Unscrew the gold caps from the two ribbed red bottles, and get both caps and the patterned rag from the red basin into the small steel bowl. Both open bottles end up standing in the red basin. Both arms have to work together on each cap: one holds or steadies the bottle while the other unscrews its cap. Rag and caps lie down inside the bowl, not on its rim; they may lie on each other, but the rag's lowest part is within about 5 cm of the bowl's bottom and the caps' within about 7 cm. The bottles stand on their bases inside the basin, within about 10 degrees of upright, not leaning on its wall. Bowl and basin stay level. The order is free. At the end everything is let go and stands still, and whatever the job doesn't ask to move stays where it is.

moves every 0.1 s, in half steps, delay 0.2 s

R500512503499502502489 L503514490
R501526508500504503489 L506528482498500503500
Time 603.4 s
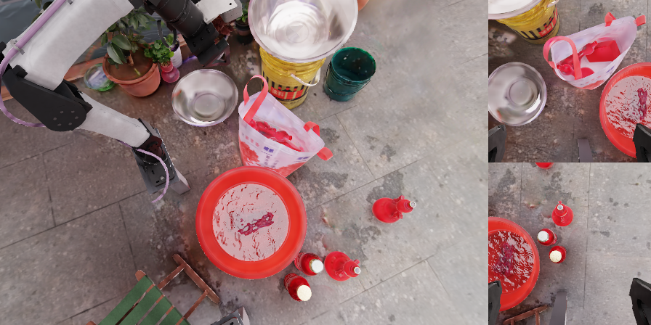C572 R565612200540589521545500411090 L487610360543587523546501411090

R501546511498510506493 L512548469498500503500
R504552518501512506500 L517552462500498503500
R505552519500516503500 L521554461
R508552519502518501500 L523552465504494498500
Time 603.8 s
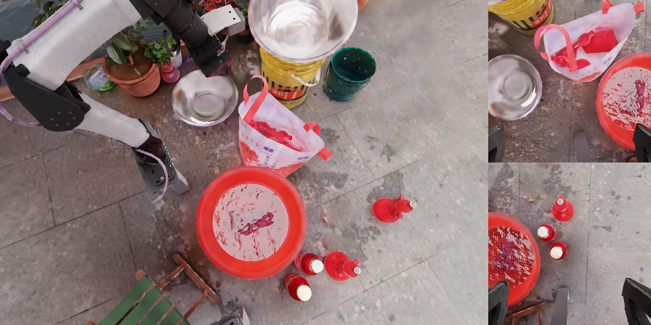C572 R565620201535592519544502410079 L487619355537591518544499410090

R509552520502518501500 L525552469502492497500
R511552522502518501500 L526552470502492497500
R512552520502520501500 L526554470502492497500
R514554521500520503500 L526554467504492495500
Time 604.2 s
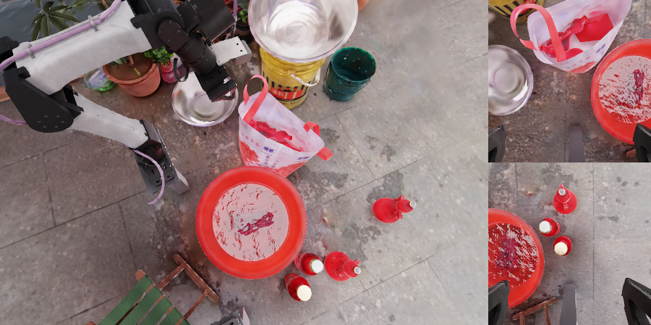C572 R564630205532593516538503407079 L489630347533593516543500410090

R514558521500520503500 L528554468504492495500
R514562521499518504500 L528554468502492494500
R512564520499518504500 L530554468501492496500
R514562521499518504500 L530558468501492496500
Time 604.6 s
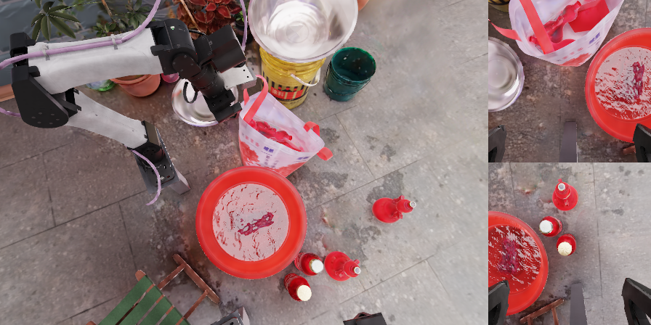C572 R564640208529595513531504405079 L492642339529594515543501410090

R513562523499520504500 L531562464501492498500
R513562523499520504500 L530566465500492500500
R511562522499520504500 L531566464500492500500
R511562522499518504500 L530566465500492500500
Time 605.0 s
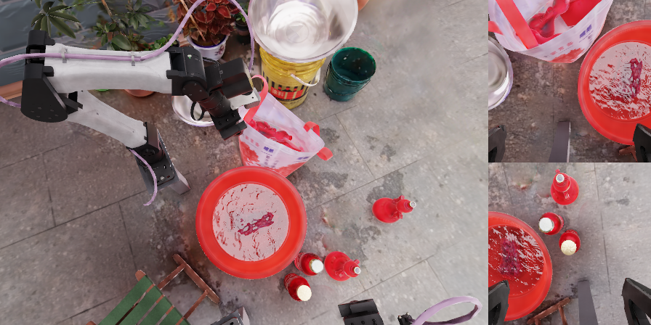C572 R565650211525596510523504403079 L494653332526596513543501410090

R509564520499518504500 L530566462498492499500
R509564520499518504500 L530566462498492499500
R509564520499518504500 L530566462498492499500
R508564522499518504500 L530568462500492500500
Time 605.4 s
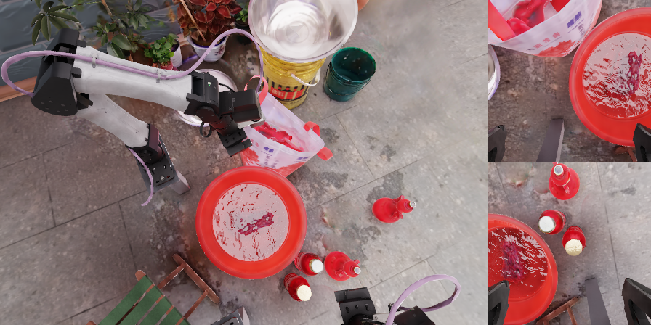C572 R565660214522597508516504401079 L497664325522597512543501410090

R508566522499518504500 L529568460500494500500
R507566521498518506500 L529568460498494499500
R507566521498518506500 L527568460498494499500
R507566521498518506500 L527570460497494500500
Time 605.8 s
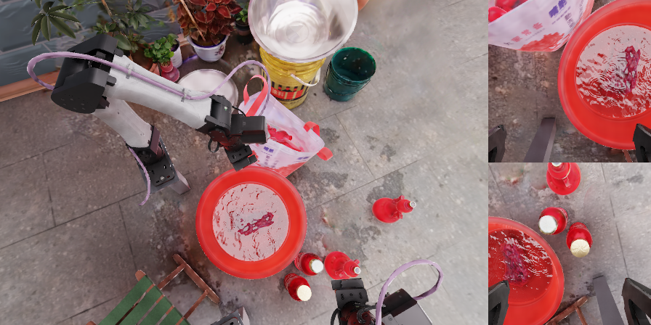C572 R566671217518598506509504400079 L500676318518598511543502410090

R505566519498518506500 L528570458497494500500
R504568518498518506500 L526572457496494502500
R502568520497518508500 L529570454497494500500
R502568520497516508500 L531566451496494499500
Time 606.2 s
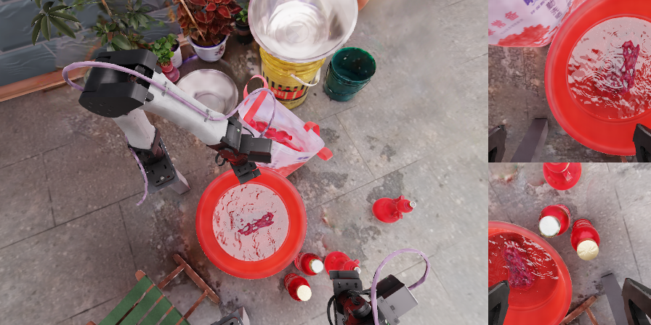C572 R566681220514599504501504400079 L502688311514599510544503410090

R501568521498516509500 L538564449494496498500
R504564521499516507500 L541562448494496498500
R507562526501518506500 L537564447493496499500
R509562530501516506500 L532566446492496501500
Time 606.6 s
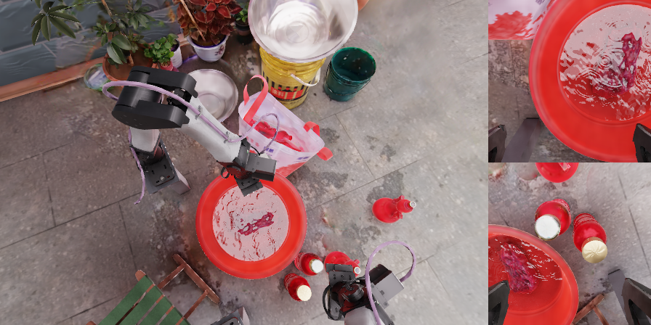C572 R566693222508600501493501400079 L504700304510599509544504410090

R510560533501516506500 L529568447492496504500
R510560533502516507500 L528568446492496504500
R508560532502516507500 L526570444492496504500
R505564529501518508500 L522570446493496505500
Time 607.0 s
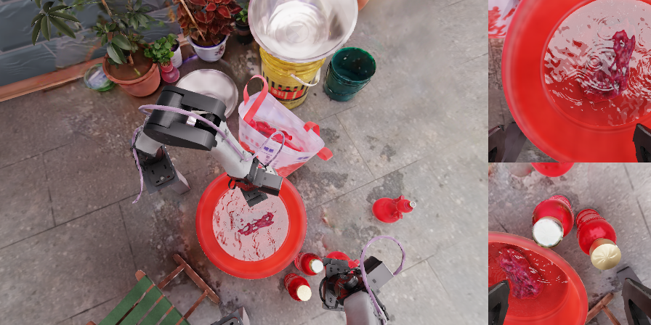C572 R566703225504600500486500401079 L508711297508599507544503410090

R502564530501516508500 L519572446492496507500
R500566528500516510500 L518572448494496508500
R499544520499512507500 L510550465495496506500
R499524514499508504500 L506546467495498506500
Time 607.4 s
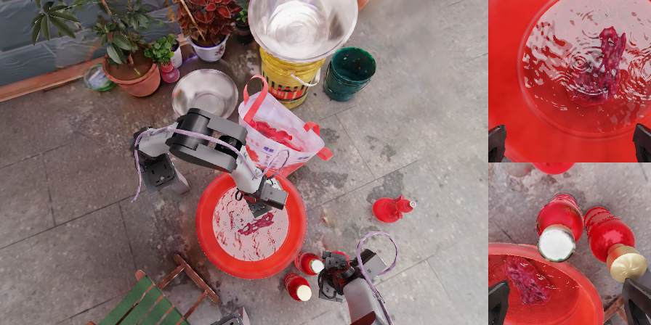C572 R567713228501600500479500402079 L512723289505600504545502411090

R497506508 L504542470495498506500
R498502506 L505546468497498508500
R498502506 L497536478498498506500
R496504505 L494530482499498507500
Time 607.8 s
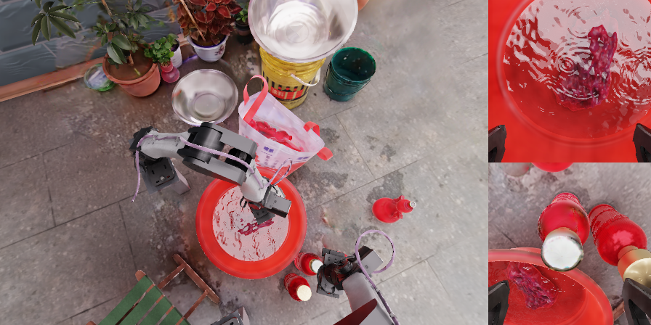C572 R568716229500600500476500403079 L515729284504600502545500411090

R495504503 L494526485499498507500
R490506497 L498530483498498506500
R489506494 L491528485498498509500
R492504494 L487526487498498509500
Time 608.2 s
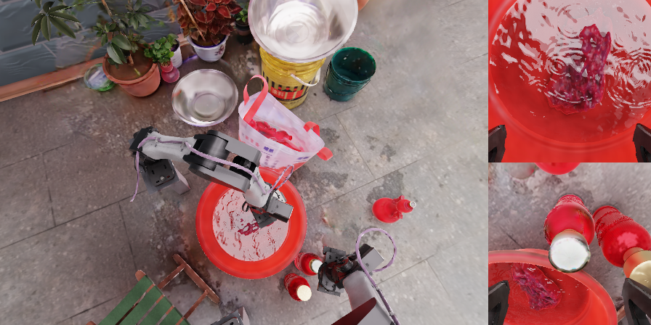C572 R568716231500600501476501403079 L516733282504600501545500411090

R497500498 L490524487499500507500
L490524487499500507500
L489524488501500508500
L487520494501500508500
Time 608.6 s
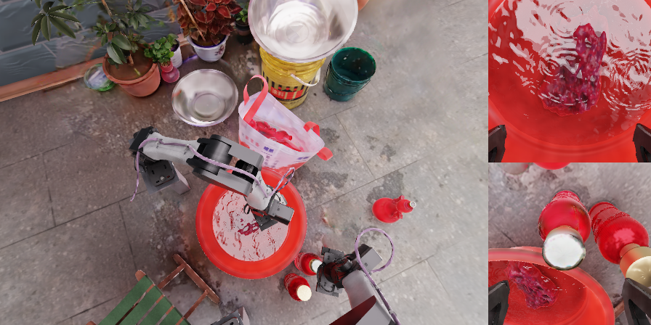C572 R567716230499600500475499403079 L517736280503600500545499411090

L484514498501498508500
L482512501501498508500
L482510501501498508500
L482510501501500508500
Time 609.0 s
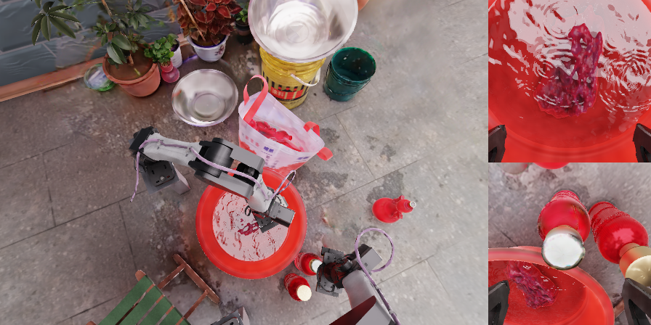C572 R567716230499600499475499403079 L518737279503600500545498411090

L480510502501500508500
L483510502502500507500
L489506501
L494502501
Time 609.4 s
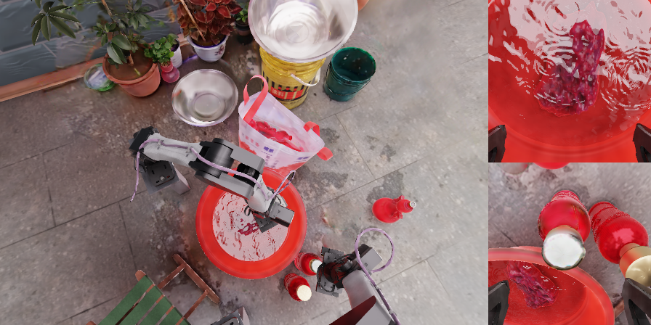C572 R567716230499600499475499403079 L516738279501600500546500411090

hold
hold
hold
R499514502 L496516502492502497500
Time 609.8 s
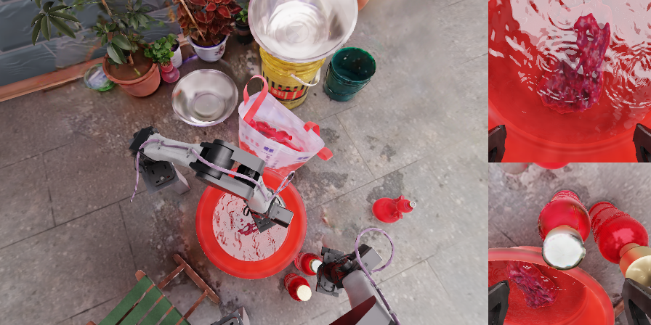C572 R567716230499600500475499403079 L515738279499600500546501411090

R498528503 L492532504487506494500
R495548506 L481558511476510489500
R492564507 L474576513468516485500
R498564506 L478584515462516483500
R505558507 L492582507459518478500
R509546507504502495500 L511576493460518473500
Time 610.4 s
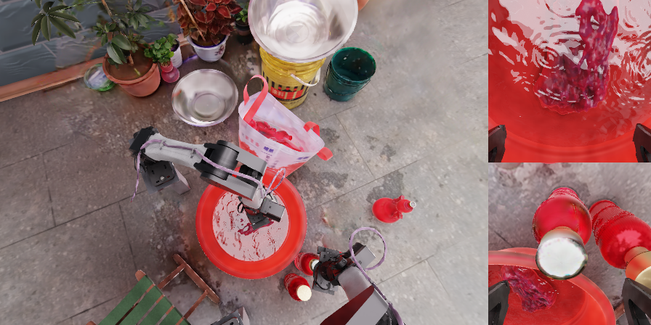C572 R565725230497600498476497403079 L507749282499599490542491410090

R512538507504502495500 L518572486464518471500
R509536505 L522572482471516475500
R506536502 L532568479480512477500
R503528502 L536544480485508480500
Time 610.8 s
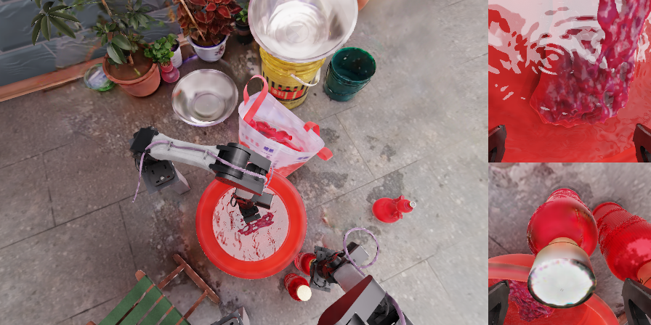C572 R566731231498600499476498403079 L503764283503597475537475410090

R501518498 L535534482490506484500
R502508501 L528530484493506487500
R503504500 L521526486495504491500
R501504498 L510526490496504492500
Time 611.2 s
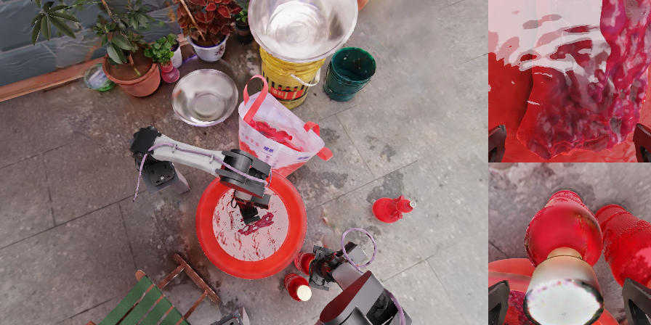C572 R566734231498600499476499403079 L507772281508595470534469411090

R501506498 L507522491497504495500
R500506497 L509522489497502495500
R497504498 L509514489497502495500
R497504498 L506510489497502495500
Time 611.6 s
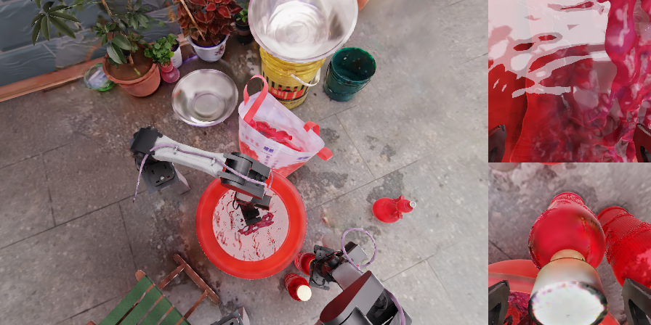C572 R566734232499600500476500403079 L508777281509595470533469411090

L505510491
R497502498 L506514489
L504518488
L504514488
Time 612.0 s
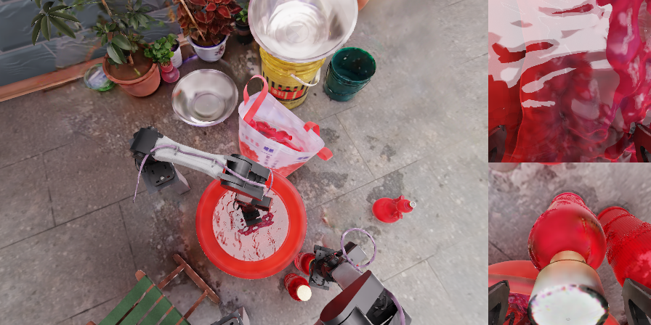C572 R566734231499600500475500403079 L508779280509595470533468411090

L502512494
L501508496
L500508497
L498508499
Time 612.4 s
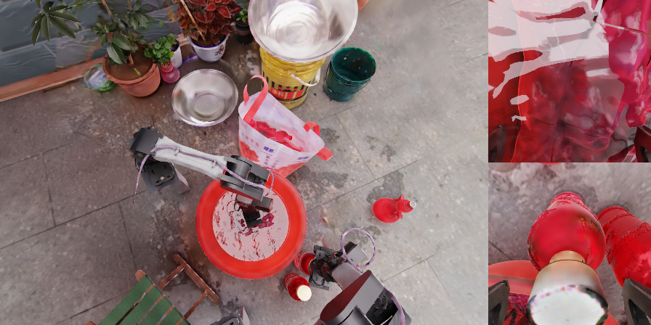C572 R566734231499600500475499403079 L509780279510594468532467411090

L498506499
L498506499
L497506500
L497504500
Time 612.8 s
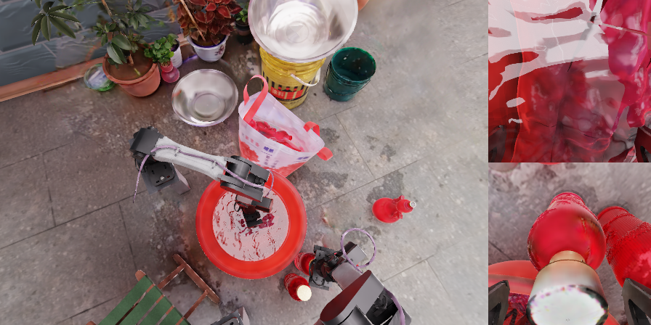C572 R566734231499600500475499403079 L509780278510594468532466412090

L496504502
L496502502
L495502503
L495502503
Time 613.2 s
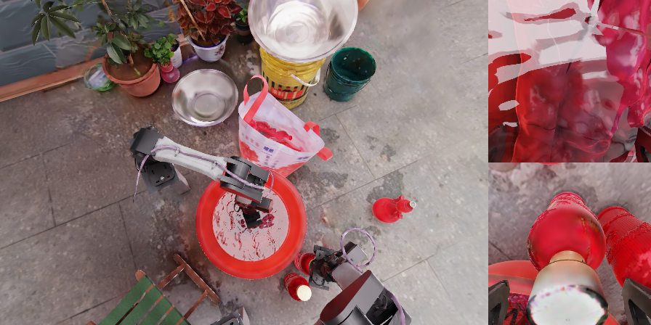C572 R566734231499600500475499403079 L510780278511594467531465412090

L496502505
L496502505
L496502505
L496502505
L495502503
R497500498500500500460 L496502505503500502460
R494500495500500500460 L495502503503500502460
R495500496500500500460 L495502503500500503460
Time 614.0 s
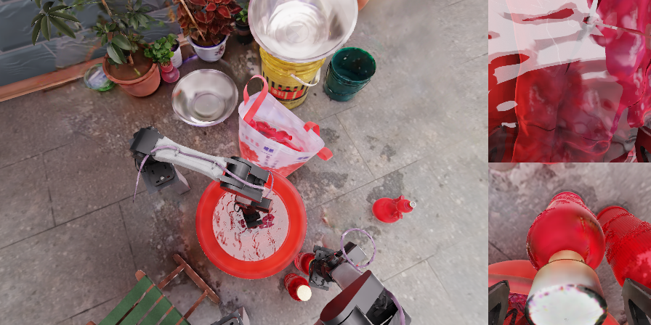C572 R566735231499600499475499403061 L510780278512594468531466412074

R497500498501500498460 L488504506502500504460
R497500498500500500460 L489502504501500506460
R497500498500500500460 L491502505501500506461
L491502505501500506461
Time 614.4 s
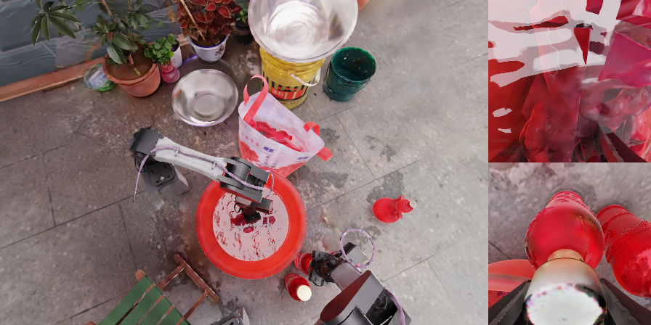C572 R565735231499600500475500403045 L510780277513594468531465411040

L491502505500500503461
R501484498 L491484505
R506468499 L491468505
R512442502 L496442502
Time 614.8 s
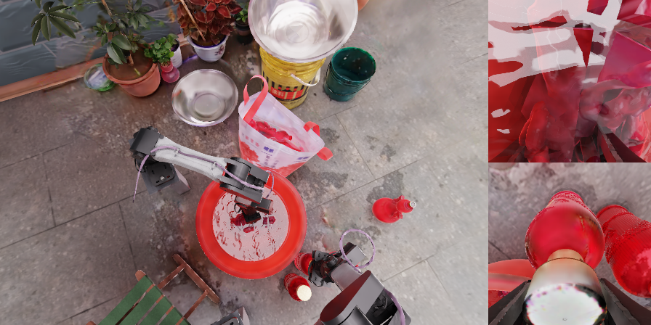C572 R565735231499600500475500403045 L510780277512594468531465411040

R520418503 L508418496
R525392507 L537396486498498493490
R538376517504500495490 L565382475494494485490
R545368523507500491490 L578376472495486481490
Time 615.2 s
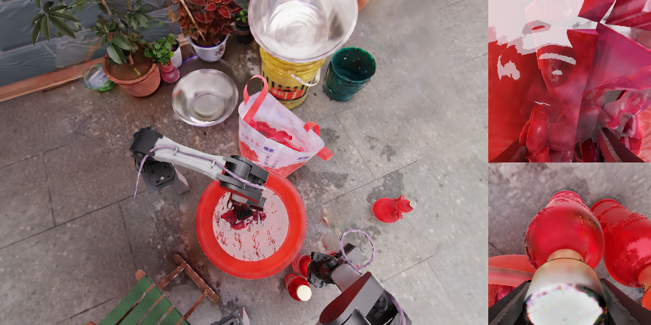C572 R563731229494600496475495403045 L498776283501597474535475409038

R541368522509498489490 L577376474495480481490
R532372518506498492490 L565382480498474483490
R526374513505498494490 L556386483500470487490
R521374509504498495490 L550388486502466488490
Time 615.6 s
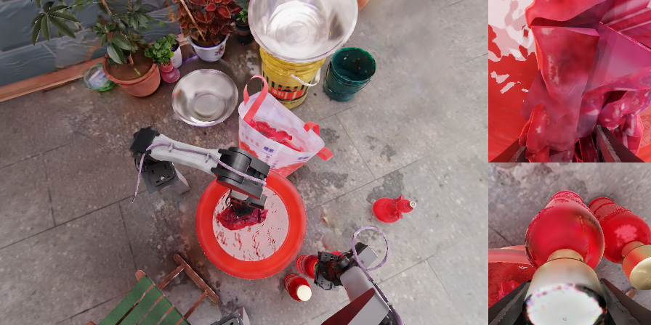C572 R566716231497600498475497403045 L499761284502597478541479411038

R523372510504498495490 L550386486503464490490
R524368514505498494490 L546386488503462490490
R530364516507498491490 L546388488503462490490
R532362518509498489490 L539390490505462491490
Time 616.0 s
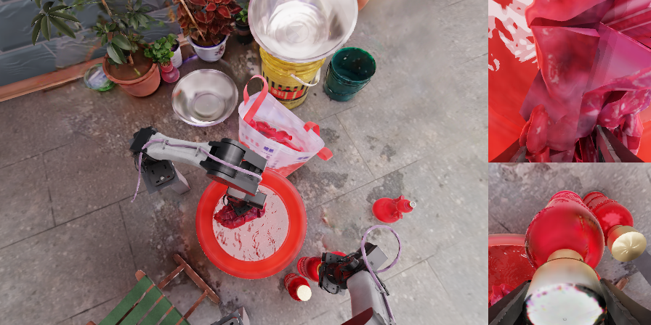C572 R565705230494600496475495403045 L497748286501599485554487417038

R530360516509498489490 L533392493506462492490
R526388515507498491490 L528392494505462494490
R523414513506498492490 L527392496505462494490
R520438511506498492490 L529418492502470491490
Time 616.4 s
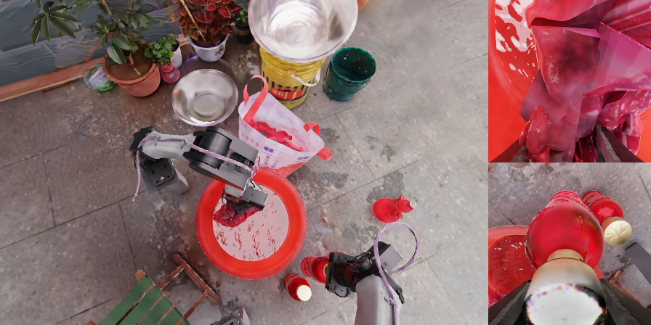C572 R566692231495600497475496403045 L495735287500600492567494426038

R520446511506498492490 L527424491502472491490
R524446511507498491490 L522430492502474491490
R526448515507498488490 L521426493501474493490
R528450517508498486490 L531436486499480489490
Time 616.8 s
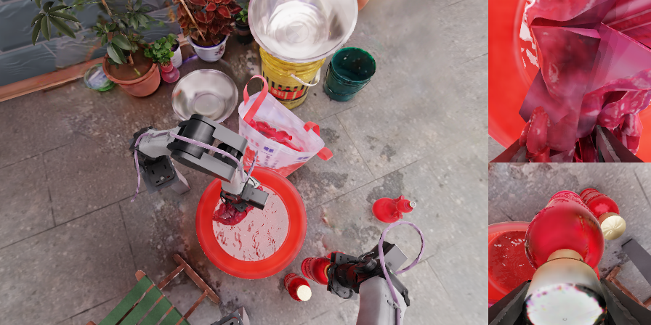C572 R565690230493600496475494403045 L493726289497600498576501435038

R524460514507498488490 L535442485497484488490
R518476509506500492490 L532448485497486488490
R509496502 L534448483497486488490
R500508497 L536448483497486485490
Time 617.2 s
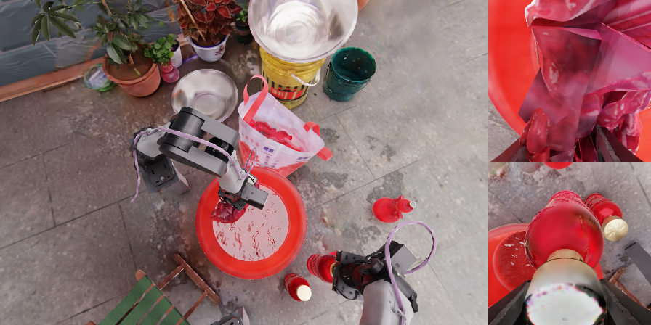C572 R569683233499600500476500403045 L492721291494600501581506441038

R497508498 L539450483495488483490
R497508498 L539450483494488485490
R498508499 L538450481494488485490
R497508500 L538454481494490485490
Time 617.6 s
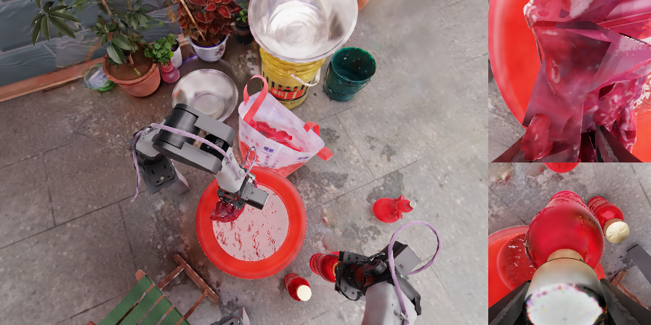C572 R569683232499600500475500403045 L491718291493600503583508445037

R497508500 L541460481494492482490
R497508500 L542464480494494482490
R498508499 L543468478492496481490
R498508499 L544468476491496483490
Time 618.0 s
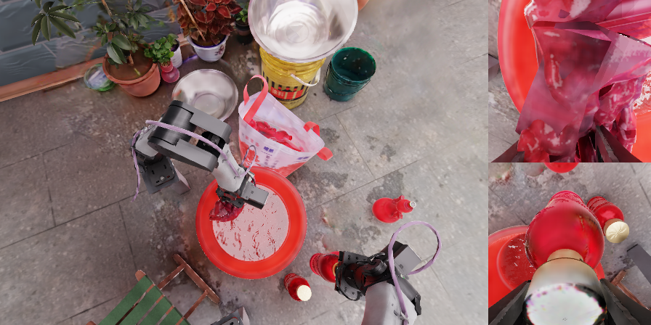C572 R569683232499600500475500403045 L490716292491600504585510448037

R497508498 L544468476489496481490
R497508498 L546468478489496481490
R496506499 L543472478491498483490
R497506498 L532482482493498487490
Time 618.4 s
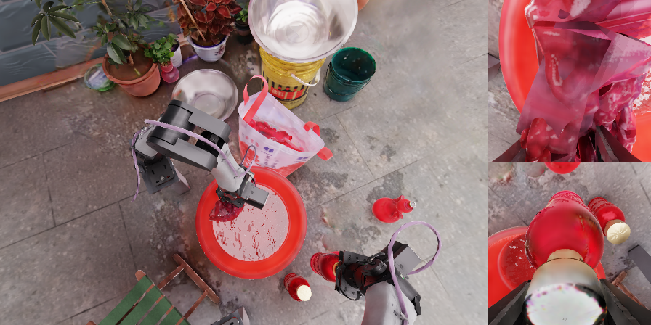C572 R569683232500600501475500403045 L492714291494600504585507448037

R498504499 L521494486496498492490
L513498490
L511498493
L505500497
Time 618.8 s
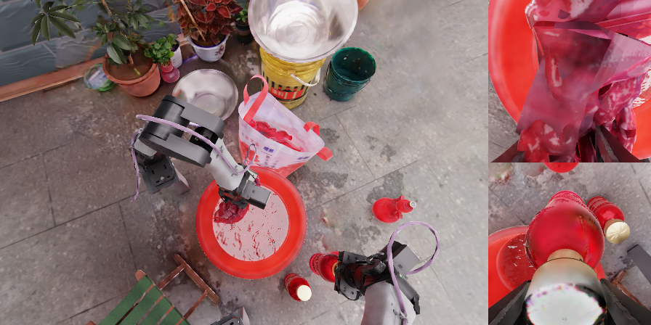C572 R569684232499600500475500403045 L495712290498600502586502449037

hold
hold
hold
hold
